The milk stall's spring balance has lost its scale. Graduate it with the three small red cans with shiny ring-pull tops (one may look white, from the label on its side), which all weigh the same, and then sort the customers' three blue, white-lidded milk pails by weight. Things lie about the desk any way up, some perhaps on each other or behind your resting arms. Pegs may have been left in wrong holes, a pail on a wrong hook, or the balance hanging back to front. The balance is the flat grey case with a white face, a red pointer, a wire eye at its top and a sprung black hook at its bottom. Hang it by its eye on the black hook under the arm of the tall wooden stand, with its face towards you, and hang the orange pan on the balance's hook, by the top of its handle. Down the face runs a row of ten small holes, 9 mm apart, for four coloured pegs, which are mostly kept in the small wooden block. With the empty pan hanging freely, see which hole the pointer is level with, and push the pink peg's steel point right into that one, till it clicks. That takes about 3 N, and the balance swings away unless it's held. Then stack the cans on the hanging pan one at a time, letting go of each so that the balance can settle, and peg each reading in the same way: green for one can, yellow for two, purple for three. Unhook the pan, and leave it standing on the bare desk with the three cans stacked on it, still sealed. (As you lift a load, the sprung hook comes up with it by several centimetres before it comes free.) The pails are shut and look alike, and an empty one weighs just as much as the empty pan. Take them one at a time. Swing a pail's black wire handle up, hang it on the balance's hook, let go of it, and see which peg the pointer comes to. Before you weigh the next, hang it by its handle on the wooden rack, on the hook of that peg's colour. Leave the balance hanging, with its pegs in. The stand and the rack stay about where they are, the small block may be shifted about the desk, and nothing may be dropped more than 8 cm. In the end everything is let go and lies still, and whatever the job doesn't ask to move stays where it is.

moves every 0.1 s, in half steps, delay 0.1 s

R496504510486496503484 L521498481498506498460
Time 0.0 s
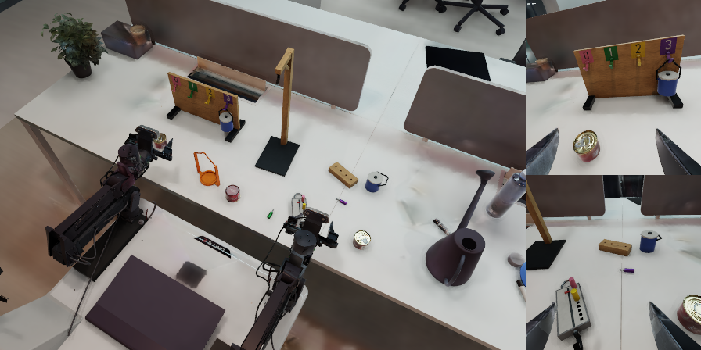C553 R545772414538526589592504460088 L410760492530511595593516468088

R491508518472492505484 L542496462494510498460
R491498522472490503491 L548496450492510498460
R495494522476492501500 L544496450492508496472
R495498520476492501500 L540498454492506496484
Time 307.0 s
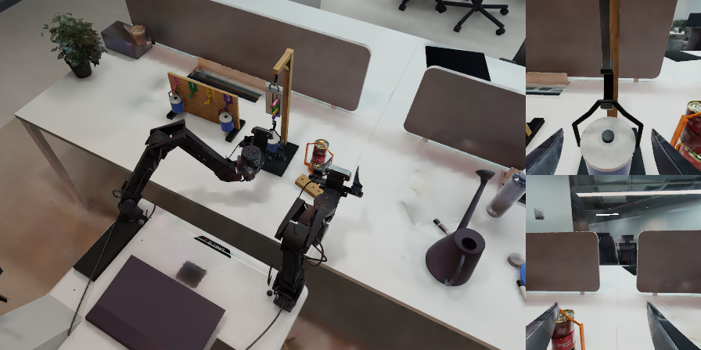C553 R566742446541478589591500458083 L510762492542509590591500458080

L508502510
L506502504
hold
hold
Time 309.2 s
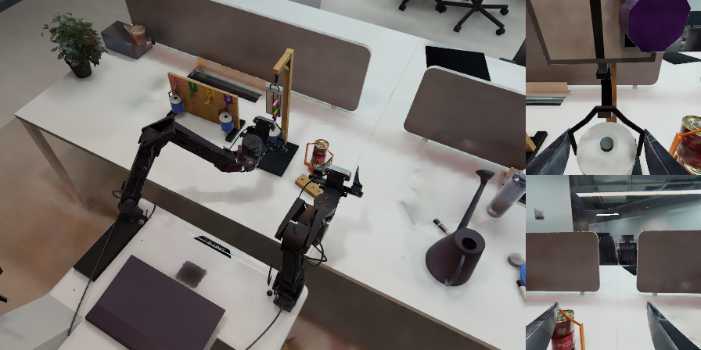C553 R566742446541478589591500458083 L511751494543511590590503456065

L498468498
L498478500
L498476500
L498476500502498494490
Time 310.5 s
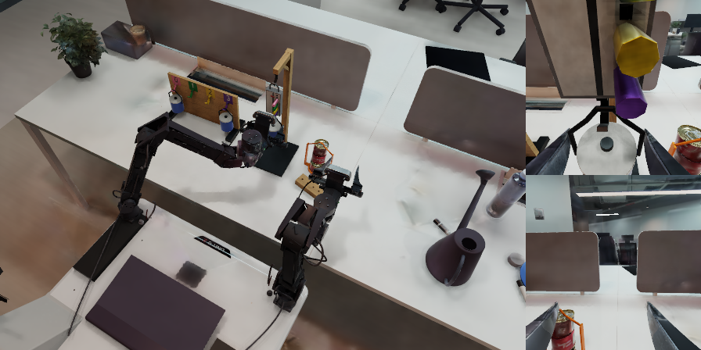C553 R566742446541478589591500458083 L511746493543510590590502457065

L472504453
L467506440
L476504459
L466510501
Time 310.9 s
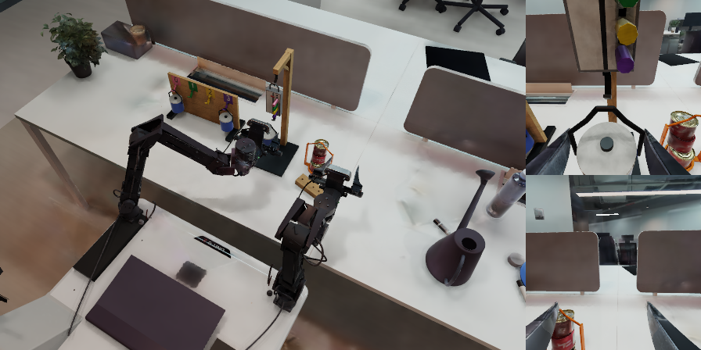C553 R566742446541478589591500458083 L507747484543510590590502456065

L446518534
L434522545
L459514528
L467514525
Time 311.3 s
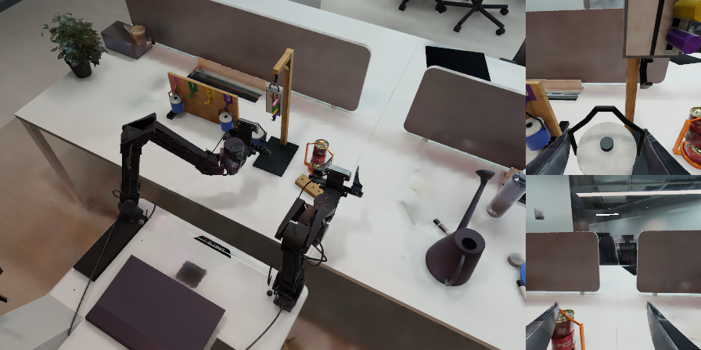C553 R566742446541478589591500458083 L496750489541510591591502459065

L459518532500506500490
L444522544
L458516534
L463516530
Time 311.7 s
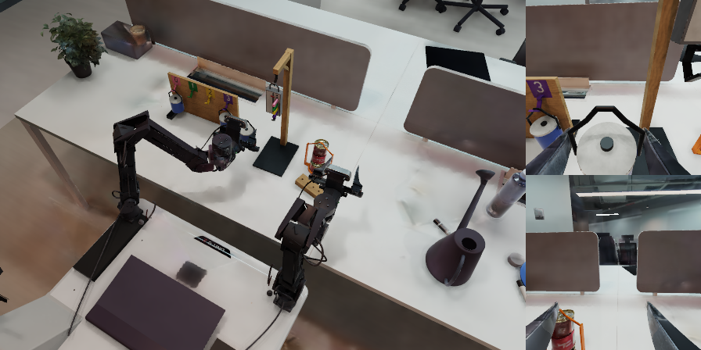C553 R566742446541478589591500458083 L487753496541511591591502459065

L459518532
L444522542
L459516532
L463514530500504500490
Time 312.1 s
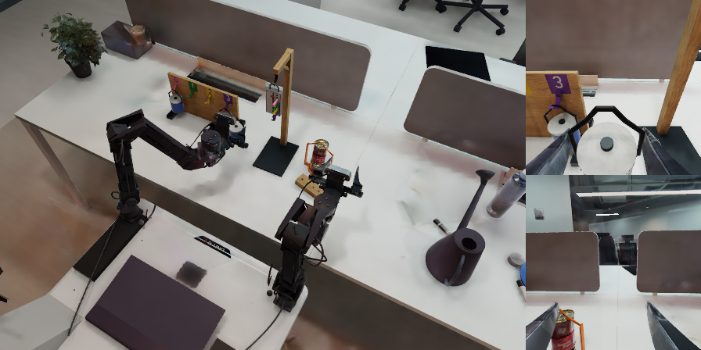C553 R566742446541478589591500458083 L477757503541511591591502459065

L459516532
L444520542
L459516530
L463514528
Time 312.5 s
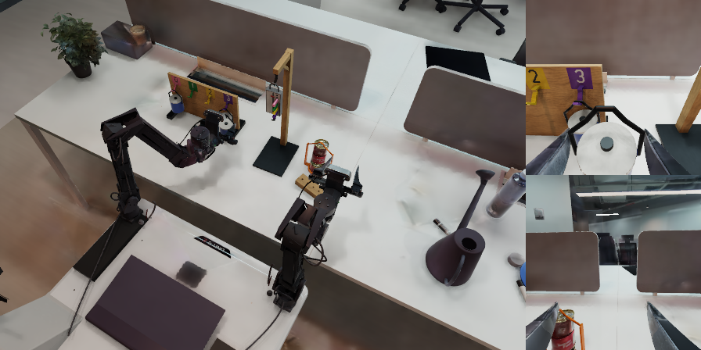C553 R566742446541478589591500458083 L467760510541512590591501458065

L459516532500506498490
L446520542
L461512530
L463512526
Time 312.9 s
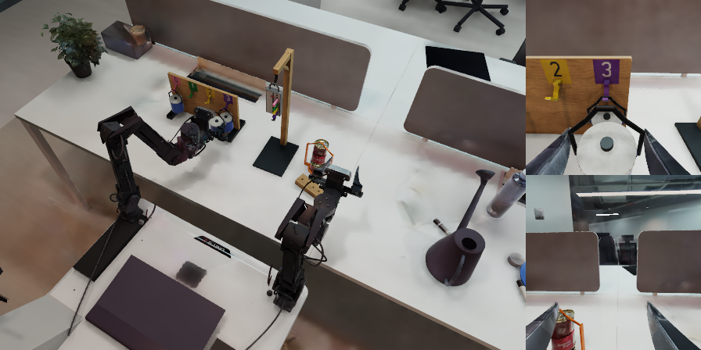C553 R566742446541478589591500458083 L458764517541513590591501458065

L459516530
L454520536500502502490
L463518528
L483512513
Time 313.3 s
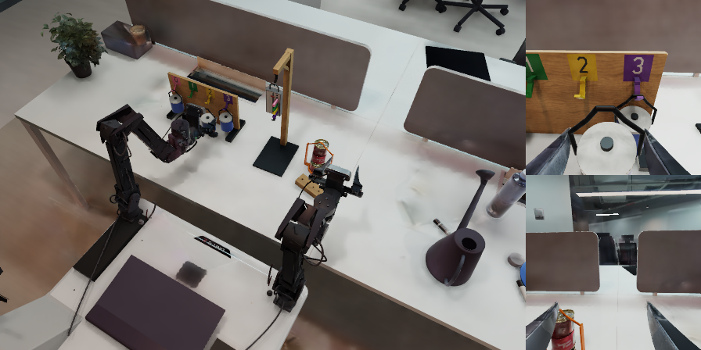C553 R566742446541478589591500458083 L448766524541514590591500459065

L488512509
L483510511
L479510513
L483508511
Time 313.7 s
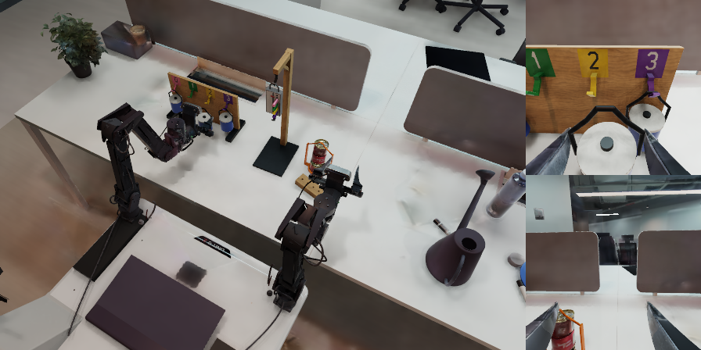C553 R566742446541478589591500458083 L445768526542514590591500458065

L490508508
L492508508
L492508508
L490506506
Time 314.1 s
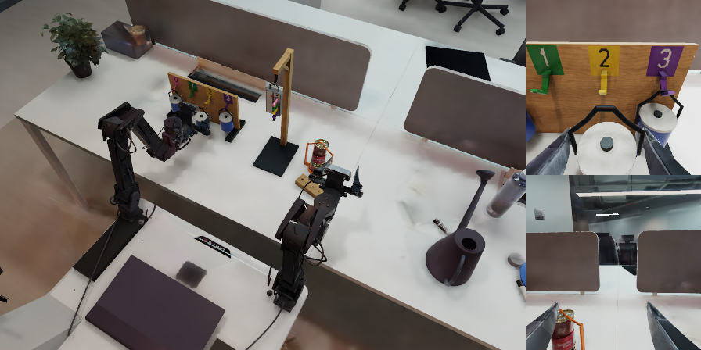C553 R566742446541478589591500458083 L443769528542514590591500458065

L492504506
L498504502
L500504500
hold
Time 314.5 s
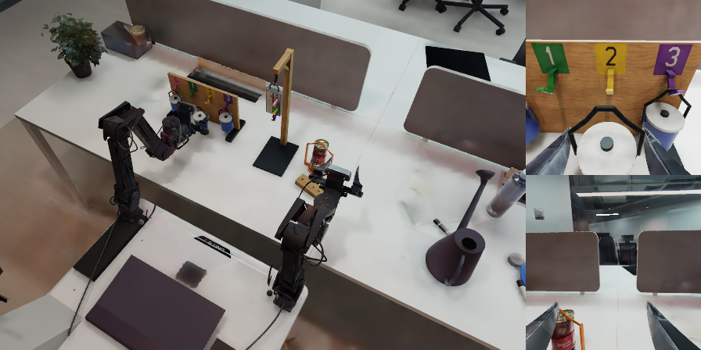C553 R566742446541478589591500458083 L441770529542514590591500458065

hold
hold
hold
hold
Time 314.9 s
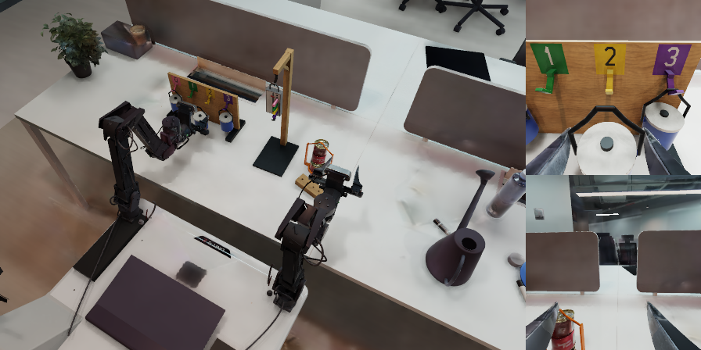C553 R566742446541478589591500458083 L441770529543514589590500457065

hold
hold
hold
L511502519
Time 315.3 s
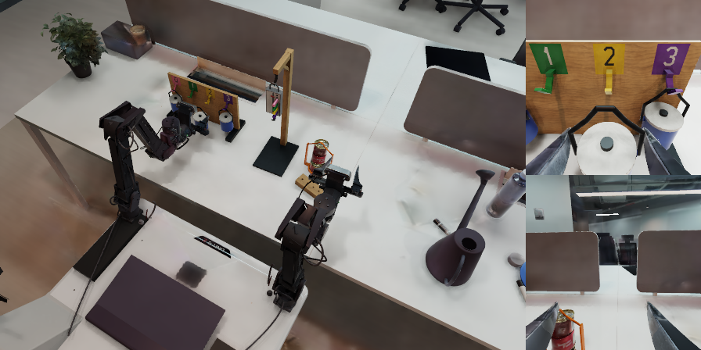C553 R566742446541478589591500458083 L441770529543513589590500457065

L522504539
L517500531
L513502527
L515506531
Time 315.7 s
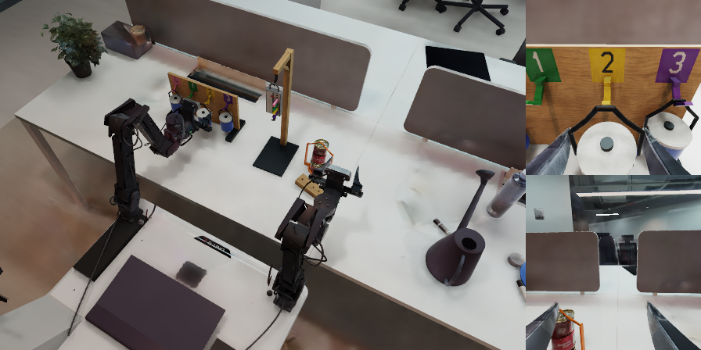C553 R566742446541478589591500458083 L444770534543512589590500457065

L517504533
L513510525
L509514516
L505516512
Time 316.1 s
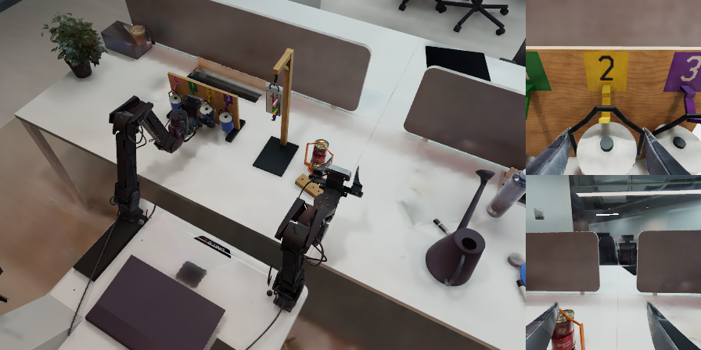C553 R566742446541478589591500458083 L447771539543513589590500457065

L504506508
L504504506
L504506506
L502510504
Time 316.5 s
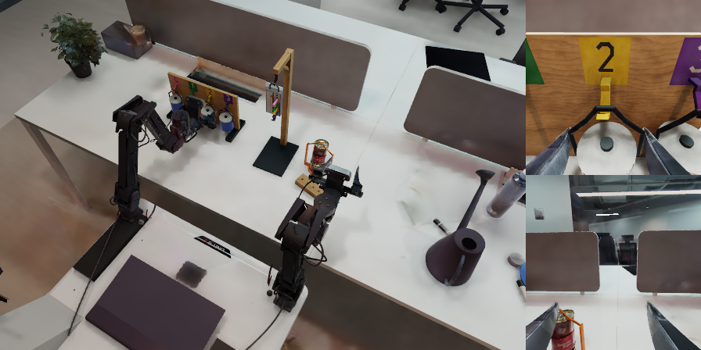C553 R566742446541478589591500458083 L448774541543514589590500457065

L502508504
L502506502
L500506500
L500504500
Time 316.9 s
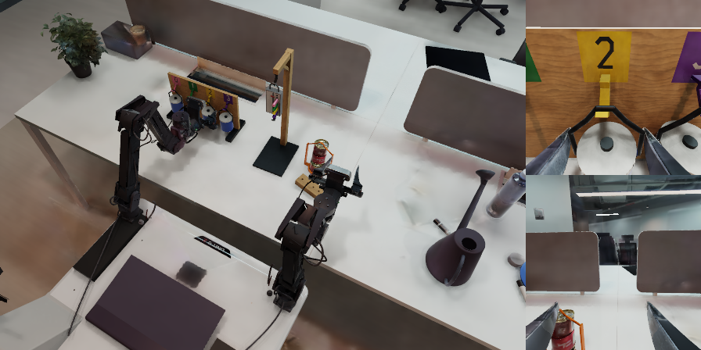C553 R566742446541478589591500458083 L448774541543513589590500457065

L500504500
L500506500
L500504500
L500504500
L500506500
L500504500
L500504500
L500504500
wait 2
L500502500498500500514
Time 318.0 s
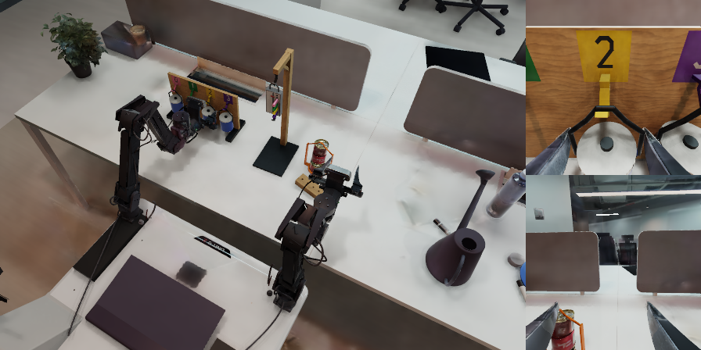C553 R566742446541478589591500458083 L448775541543513589590500457065

L500502500500500500510
L500502498500500500508
L498502498
L498506498
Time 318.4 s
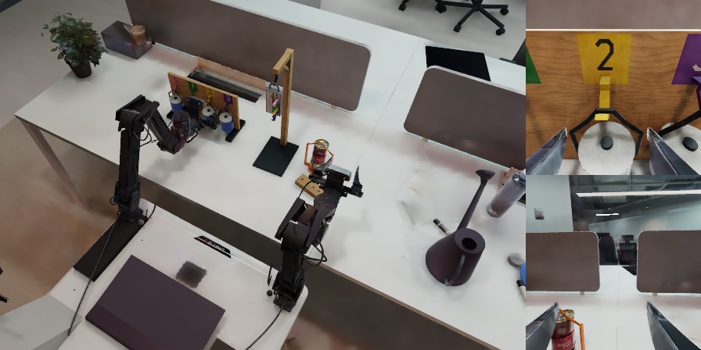C553 R566742446541478589591500458083 L448774542543512589590500457074

L500504498
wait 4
L491500484
L481498465
L480484459
L482472461
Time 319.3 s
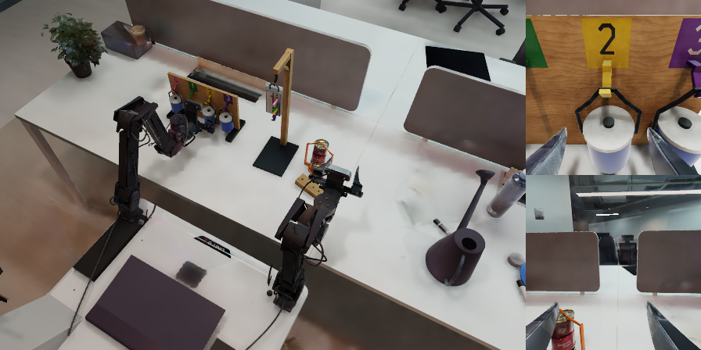C553 R566742446541478589591500458083 L445776537543515589590500457074

L483474467
L485480473
L491488484
L491480480
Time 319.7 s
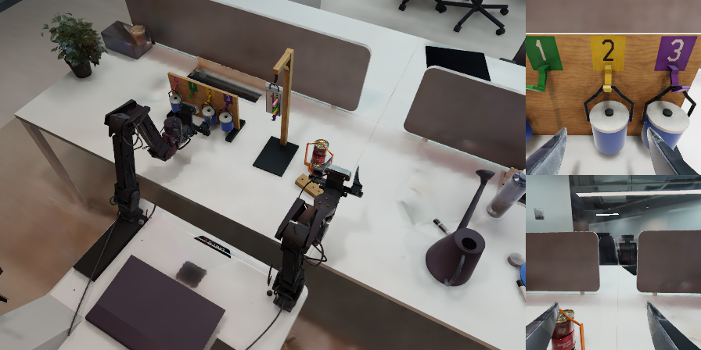C553 R566742446541478589591500458083 L442772531543513589590500456074

L485468473
L489476483
L496496494
L498508498
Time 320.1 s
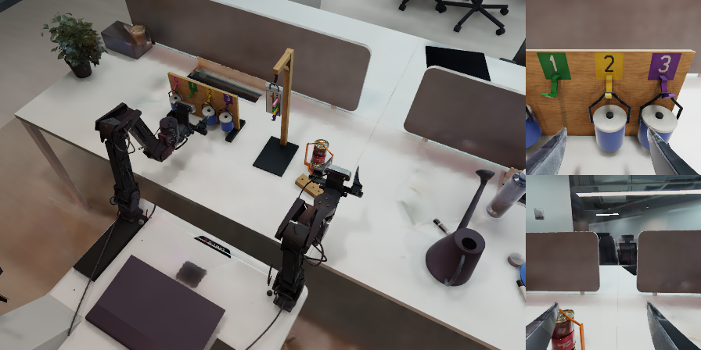C553 R566742446541478589591500458083 L441767527543512589590500456074

hold
hold
hold
hold
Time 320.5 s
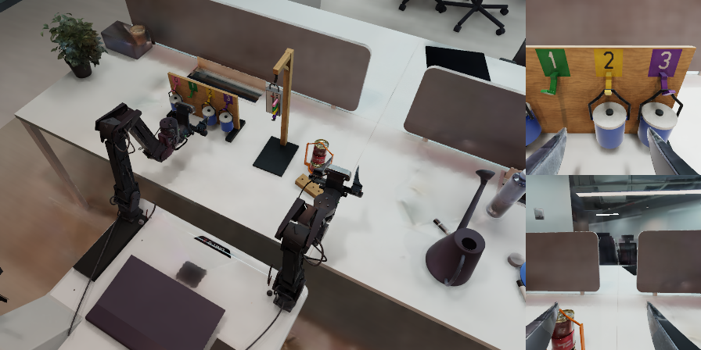C553 R566742446541478589591500458083 L441768527543512589590500456074

hold
hold
hold
hold
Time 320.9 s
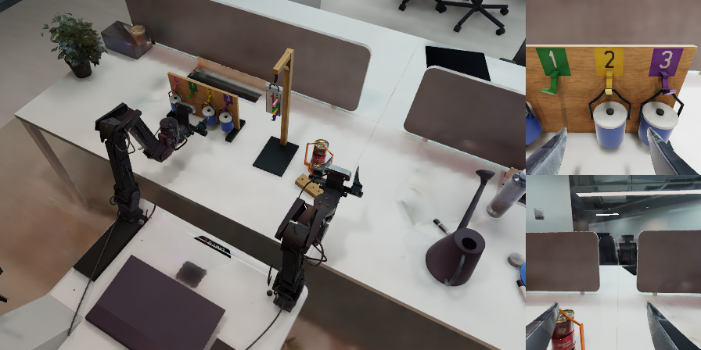C553 R566742446541478589591500458083 L440768527543513589590500457074

hold
hold
hold
hold
